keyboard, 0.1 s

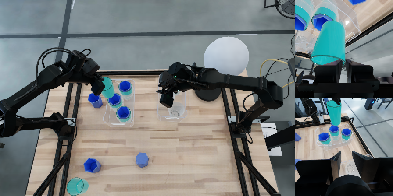R 51 778 422, -67 71 23, 28 -4 96, 27. L -226 778 478, 55 75 38, -61 5 79, 5. Camera 1018, -1 90 43, 100 1 0

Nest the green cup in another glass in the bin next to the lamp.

R> a8 r5 s7 q3 L> d12 r1 s8 e1 x5
